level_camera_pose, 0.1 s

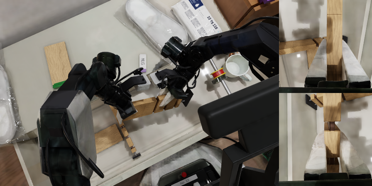R 76 748 115, -48 67 -56, -40 40 83, 18. L -22 712 85, 43 88 -22, 40 -40 -82, 18. Camera 762, 0 98 19, 100 0 0
R519687279452567444460540583018 L495678271543588478540460418018

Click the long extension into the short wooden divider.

R520687279452568445461540583000 L495678271543588478540459418000
